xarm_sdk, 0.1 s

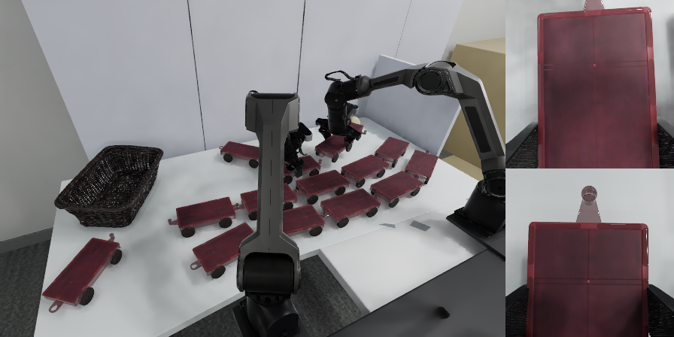R 440 -202 64, 16 -36 -92, -92 -39 -2, 75. L 401 8 41, 4 -43 -90, -100 6 -8, 75. Camera -229 435 569, 74 -33 -58, -41 -91 0
right.set_servo_cartesian([439.8, -202.1, 63.9, -179.0, -23.0, -67.7])
right.set_gripper_position(635)
left.set_servo_cartesian([400.6, 7.9, 40.6, -175.1, -25.0, -95.6])
left.set_gripper_position(640)

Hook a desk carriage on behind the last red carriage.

right.set_servo_cartesian([439.4, -202.4, 63.9, -179.0, -23.0, -67.7])
right.set_gripper_position(528)
left.set_gripper_position(556)
